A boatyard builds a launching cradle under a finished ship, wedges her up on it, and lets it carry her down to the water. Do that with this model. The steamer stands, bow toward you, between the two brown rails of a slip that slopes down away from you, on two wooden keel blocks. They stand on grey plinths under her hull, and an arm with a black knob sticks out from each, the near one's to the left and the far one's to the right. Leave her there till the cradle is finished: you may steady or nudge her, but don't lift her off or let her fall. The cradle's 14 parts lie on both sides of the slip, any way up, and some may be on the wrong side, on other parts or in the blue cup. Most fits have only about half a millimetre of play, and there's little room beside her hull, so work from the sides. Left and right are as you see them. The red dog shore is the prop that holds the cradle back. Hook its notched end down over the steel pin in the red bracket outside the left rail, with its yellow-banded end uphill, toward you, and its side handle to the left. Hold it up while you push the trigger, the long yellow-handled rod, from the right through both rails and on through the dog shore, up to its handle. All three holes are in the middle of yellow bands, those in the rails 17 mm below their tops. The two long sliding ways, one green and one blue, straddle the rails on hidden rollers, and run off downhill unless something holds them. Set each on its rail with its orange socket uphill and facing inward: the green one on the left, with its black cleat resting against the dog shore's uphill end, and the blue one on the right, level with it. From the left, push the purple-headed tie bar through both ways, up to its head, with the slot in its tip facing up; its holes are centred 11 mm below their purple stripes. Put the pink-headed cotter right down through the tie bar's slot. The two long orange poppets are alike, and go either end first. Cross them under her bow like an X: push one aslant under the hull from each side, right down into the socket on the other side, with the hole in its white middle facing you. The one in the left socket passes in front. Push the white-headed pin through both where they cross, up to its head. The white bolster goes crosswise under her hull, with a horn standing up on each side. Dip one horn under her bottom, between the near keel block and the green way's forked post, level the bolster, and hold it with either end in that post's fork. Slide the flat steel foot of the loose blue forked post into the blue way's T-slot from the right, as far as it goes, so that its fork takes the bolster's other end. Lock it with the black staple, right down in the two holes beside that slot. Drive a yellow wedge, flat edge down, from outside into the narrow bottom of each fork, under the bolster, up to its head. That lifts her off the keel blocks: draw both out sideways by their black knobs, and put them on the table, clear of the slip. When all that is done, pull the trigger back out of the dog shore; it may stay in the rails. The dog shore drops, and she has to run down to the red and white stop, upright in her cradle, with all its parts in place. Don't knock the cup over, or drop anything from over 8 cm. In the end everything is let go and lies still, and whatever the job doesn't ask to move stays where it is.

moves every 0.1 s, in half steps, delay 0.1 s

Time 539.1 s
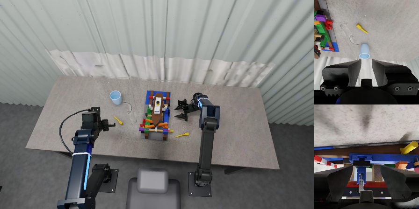C562 R534776379421561499495491401053 L425718340495581558400499493023

R579516411511478483489
R576512409511476483500
R562512409509476487500
R556514412507476490500
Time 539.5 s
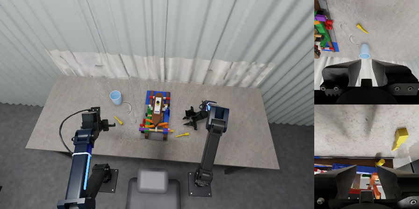C562 R548779363427568493506497400040 L425718340495581558400499493023

R542524425506478494500
R533530438504482493500
R520524458503488495500
R514518474502492496500
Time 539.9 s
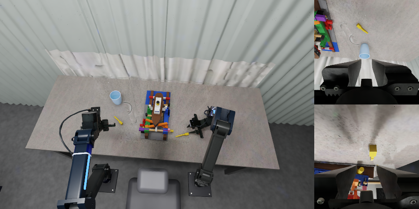C562 R554782351429569488516499401040 L425718340495581558400499493023

R509508487502494496500
R506504492
R505502496
R505500496
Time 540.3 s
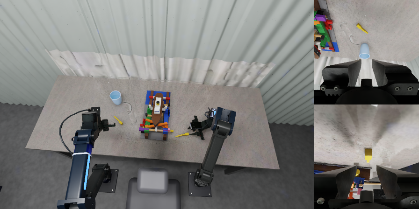C562 R555784349429570487519501402040 L425718340495581558400499493023

R504502493
R504502493
R503500495
hold
